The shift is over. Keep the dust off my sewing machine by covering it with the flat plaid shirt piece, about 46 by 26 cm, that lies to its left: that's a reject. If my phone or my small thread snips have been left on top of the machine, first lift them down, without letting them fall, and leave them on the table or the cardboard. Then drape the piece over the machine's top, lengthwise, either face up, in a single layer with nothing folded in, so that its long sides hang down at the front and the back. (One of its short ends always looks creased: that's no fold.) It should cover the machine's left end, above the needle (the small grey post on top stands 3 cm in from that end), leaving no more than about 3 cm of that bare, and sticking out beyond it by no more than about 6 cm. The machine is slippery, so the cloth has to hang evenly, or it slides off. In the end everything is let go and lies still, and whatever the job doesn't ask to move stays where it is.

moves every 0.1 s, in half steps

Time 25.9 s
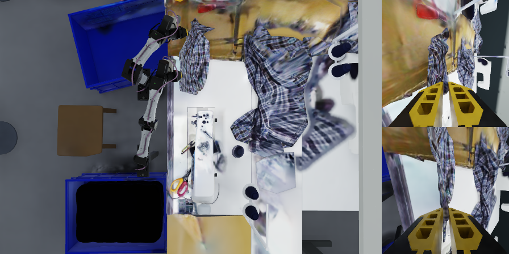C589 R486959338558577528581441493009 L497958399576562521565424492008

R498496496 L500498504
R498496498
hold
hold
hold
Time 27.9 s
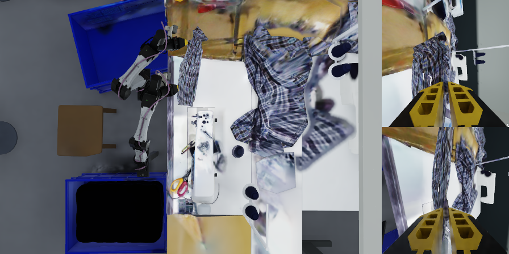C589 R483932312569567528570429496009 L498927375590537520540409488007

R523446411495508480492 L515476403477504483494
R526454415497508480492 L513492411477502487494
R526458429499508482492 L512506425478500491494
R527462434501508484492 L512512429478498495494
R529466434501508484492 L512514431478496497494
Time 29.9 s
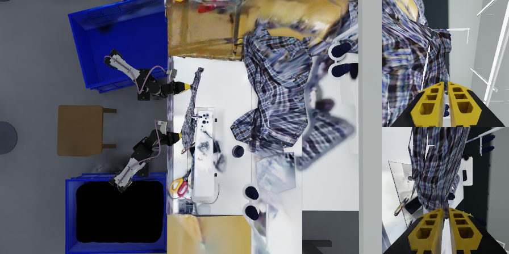C589 R488912248582551524554416493009 L502899311599502513502400500006

R519484439496496492492 L512572433507494524495
R523482441495494490492 L510570425511494521500
R500500500500500500493 L500500500500500500500
R500500500500500500493 L500500500500500500500
R504496532508494500493 L499508512
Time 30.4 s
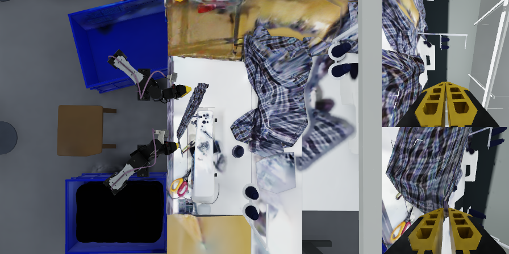C589 R485916234580557517558418502008 L503895309598498522496400508000

R525478521520502493493 L503534472509510512500
R530466528521500489493 L514560459517512521500
R530460536525498487493 L518574457521512525500
R532456538525498485493 L516572457521514525500
R532454540527498483493 L514570459521514525500
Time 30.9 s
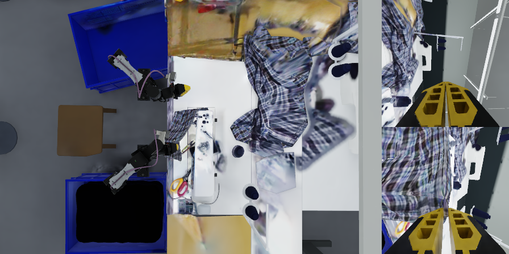C589 R484919232578561515561421504007 L502893308597496522494401510000

R532454538525498483493 L512568465521512523500
R530452534525500483493 L509560476517510521500
R528452529523500483493 L507550484515506517500
R523454523521500483493 L503534490511504513500
R519458515517500483493 L500522496506502508500
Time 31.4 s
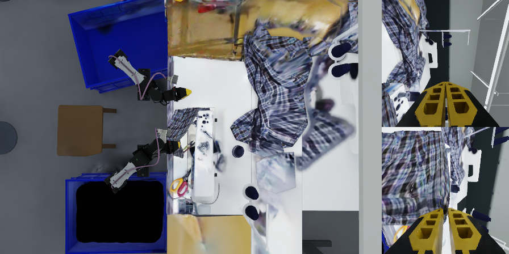C589 R487916236579558520559419499007 L504900304598503517503400502000

R513468511511500485494 L500512500
R508476506507502490494 L500506502
R504484502504502494494 L498498504
R502490498 L498496504
R500496498 L498496504
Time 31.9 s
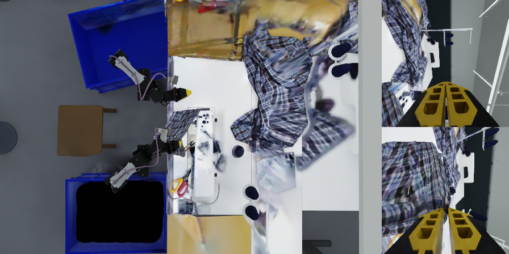C589 R488913237582553522555417495007 L504902304598505517505400501000

L498496504
L498496504
R500502494 L498496504
R500502494 L500496502
R500502496
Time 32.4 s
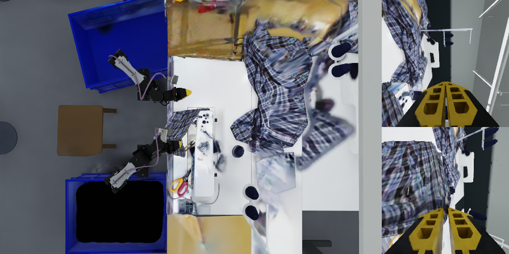C589 R488913237582553522555417495007 L504901304598504517504400501000

hold
hold
hold
hold
hold
L502508506502510502540
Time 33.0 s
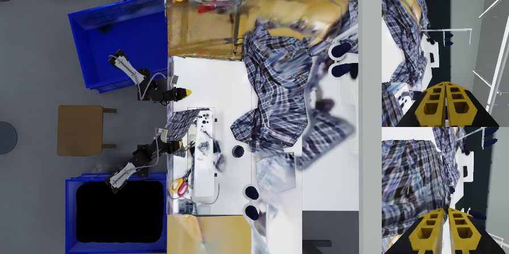C589 R489913237582552521555416494007 L504901304598504517504400501000

L505516512504520504540
L507530520506532506540
L507536520508544508540
L507544510513554509540
L508550498515562511530
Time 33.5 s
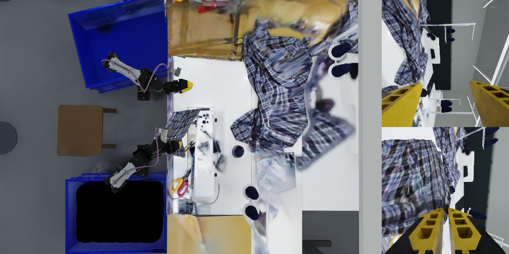C589 R488913237582553521555417495007 L505906313600505503505400500085

L507554488517568513513
L505554482517572513505
L501552478515574511500
L497552474513576511500
L495550474513576509500
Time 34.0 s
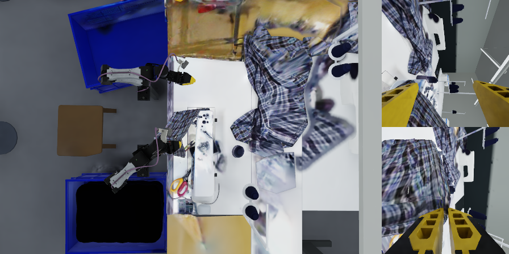C589 R488913236582553521555417495007 L508915319596513474511401492093

L495552474513576509500
L493552476512574507500
L491550478512572507500
L489544483512570505500
L487530487512568499500
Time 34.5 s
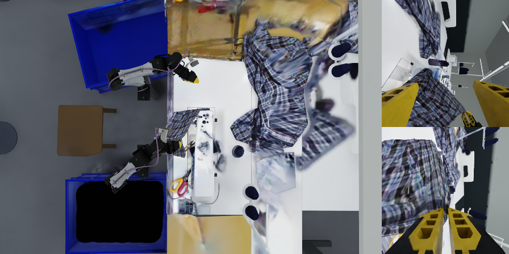C589 R488913236582553521555417495007 L511929321580526445520403483093

L489524489512566497500
L487528489512562497500
L483520487508548498500
L479518489506540498500
L478514491504536498500
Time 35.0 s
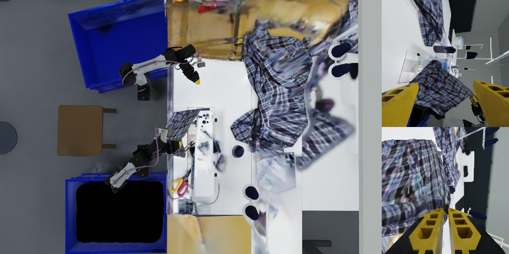C589 R488913237582553521555417495007 L512937321557533425515406470093

L486510495504532498500
L486512497500528500500
L484506495498522500500
L484500495498520500500
L488498497498518500500
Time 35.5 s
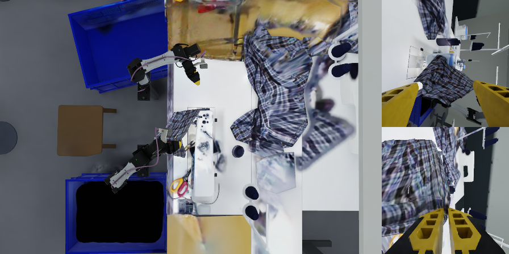C589 R488913237582553521555417495007 L512941321546537419512407465093

L490500499496518500500
L490502499496516502500
L490498499494512502500
L490490499494506500500
L490486499494504500500
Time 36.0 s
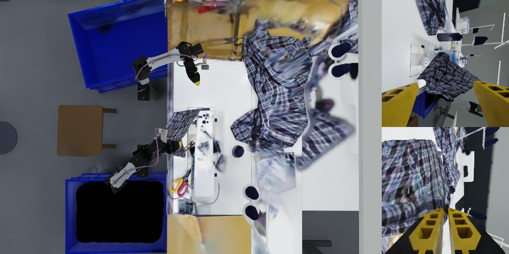C589 R488913237582553521555417495007 L512943321539538416509408462093

L494484498494502500500
L494484500494500500500
L496484500494500500500
L498488500494500500500
L498490498
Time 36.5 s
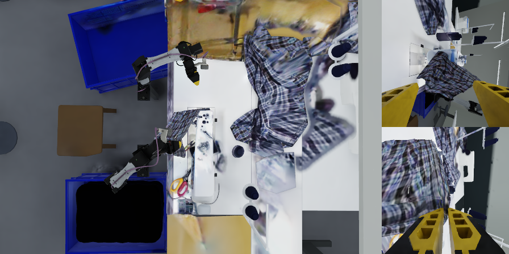C589 R488913237582553521555417495007 L511942322539538416509408463093

L500494498
hold
hold
hold
hold
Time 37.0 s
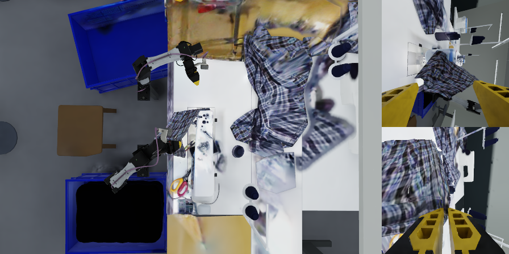C589 R488913237582553521555417495007 L511941321539536415509407464093

hold
L503510490500500500460
L505522478500500500460
L508540458500500500460
L509554437500500500474
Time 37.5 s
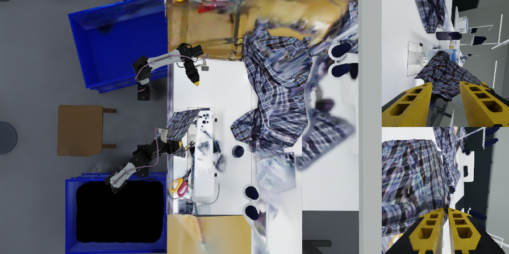C589 R488913237582553521555417495007 L511946318537536414511407466040

L511540443502500496482
L519536447504496494495
L527542450506494492500
L525554443506494494500
L529556436508494494500
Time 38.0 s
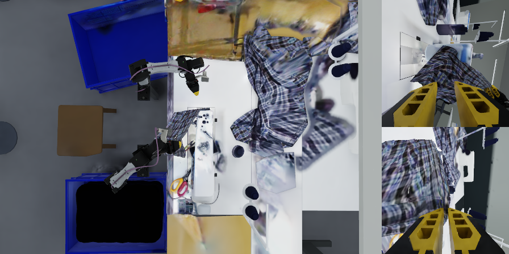C589 R488913237582553521555417495007 L511957305534535413512406468029

L533550438508492492500
L532530458507490490500
L530518466507488488500
L528512466507488488500
L524516461507490490500
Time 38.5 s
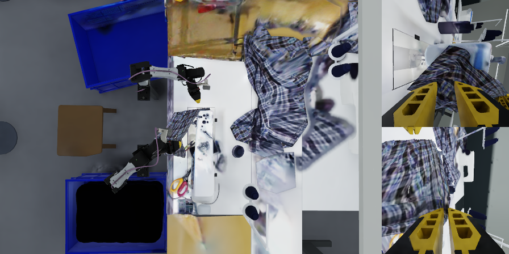C589 R488913237582553521555417495007 L514964295534536413512407466029

L520514453506492492500
L522512455506490492500
L522514457504488494500
R508510492 L520516459504488496500
R515522483 L518516461504490496500
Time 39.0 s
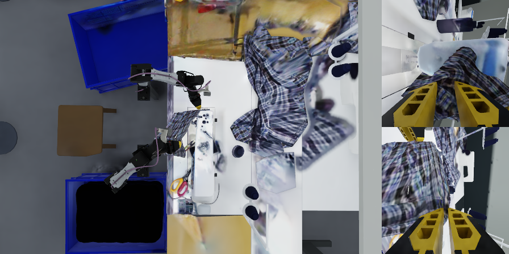C589 R489913236582553521555417494006 L515966287536536414511407465029

R527540473 L514512469504492494500
R536554462 L509508474504496494500
R540560460 L507506474504498492500
R542560462496494498494 L505506474504500494500
R540558466496494496500 L503506474502500494500
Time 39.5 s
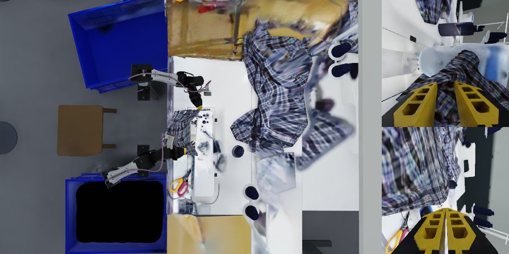C589 R496922226584552517554416490000 L517966287539537416513407465029

R539564482496486500500 L501506472502502494500
R540570492496484502500 L499506472502502494500
R538568496496484504500 L497504472502502494500
R526558505496486504500 L497504472502502494500
R524554505496486506500 L497504472502502494500
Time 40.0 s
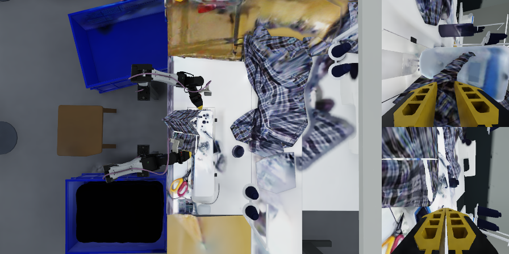C589 R503930222585550518552415491000 L517966287540537416513407465029

R520552503496488506500 L497504472502504494500
R520554499496490506500 L497504472502504494500
R516556501494490508500 L495504472502504494500
R510550503494492508500 L495504472502504494500
R508546502496492508500 L495504472502504494500
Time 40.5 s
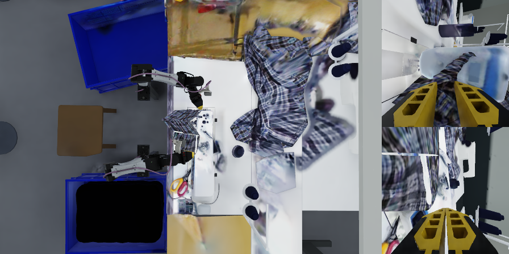C589 R507933221585548519551414492000 L517966287540537416513407465029

R508548502497492510500 L495504472502504494500
R508552500497492510500 L495504472502504494500
R508554500495492512500 L495504472502504494500
R506554500495494512500 L495504472502504494500
R502546502497494512500 L495504472502504494500
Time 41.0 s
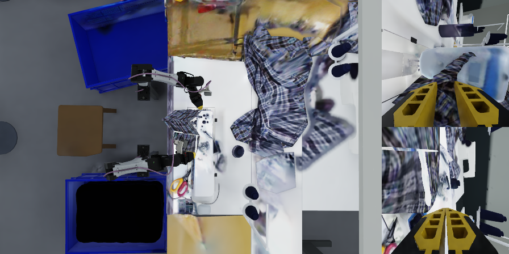C589 R509935221585548520550414492000 L517966287540537416513407465029

R498544502497494510500 L495504472502504494500
R496542502497494510500 L495504472502504494500
R496542502497494512500 L495504472502504494500
R494540502497494512500 L495504472502504494500
R494538500497494512500 L495504472502504494500
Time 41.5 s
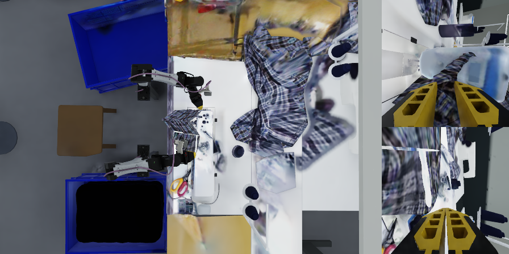C589 R509936221585549520551414492000 L517966287540537416513407465029

R494536500497494512500 L495504472502504494500
R496528502497496510500 L495504472502504494500
R494518502498498506500 L495504472502504494500
R494512502 L495504472500504494500
R496506502 L495504472500504494500
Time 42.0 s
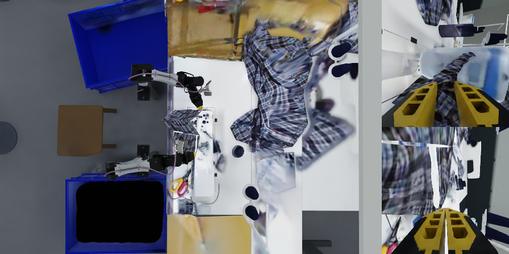C589 R509941221583552521555416494000 L517967287540537416513407465029

L495504472502504494500
R498496500 L495504472502504494500
R498496500 L495504472502504494500
R498496498 L495504472502504494500
R500496498 L495504472502504494500
R500496498 L495504472502504494500
R500496500 L495504472502504494500
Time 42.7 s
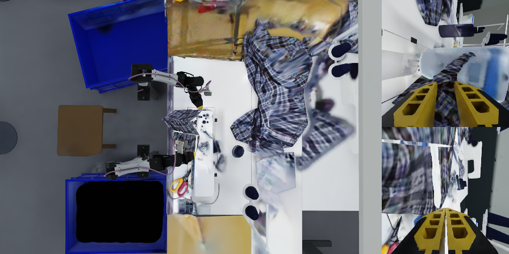C589 R508941221582553521555417495000 L518967287540537416513407465029

L495504472500504494500
L495504472500504494500
L495504472502504494500
L495504472502504494500
L495504472502504494500
L495504472502504494500
L495504472502504494500
R494484502 L495504472502504494500
R486468503 L495504472502504494500
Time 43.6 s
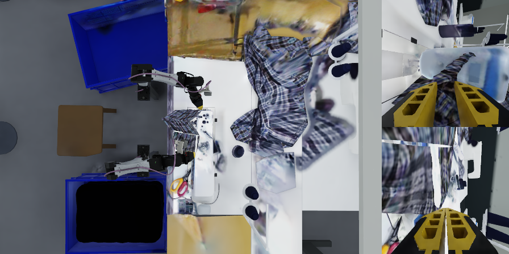C589 R508941221582553521555417495000 L518967287540537416513407465029

R487458515501504514528 L495504472502504494500
R489450527501506526528 L495504472500504494500
R498470534500510540519 L495504472500504494500
R500506530499516554500 L495504472502504494500
R497534526497520562500 L495504472502504494500
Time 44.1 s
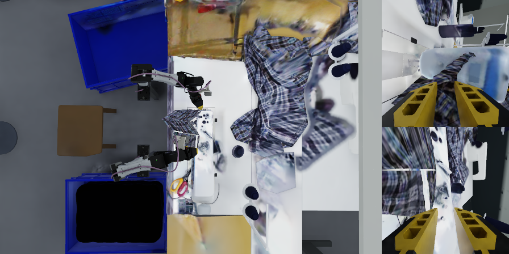C589 R509930228574564522567426492027 L518967287540537416513407465029

R493536522497520562500 L495504472502504494500
R487528511496518546500 L493504472502506494500
R484522509496516540500 L493504472502506494500
R482520507496512538500 L493504472502506494500
R491514513498510534500 L495504472502504494500
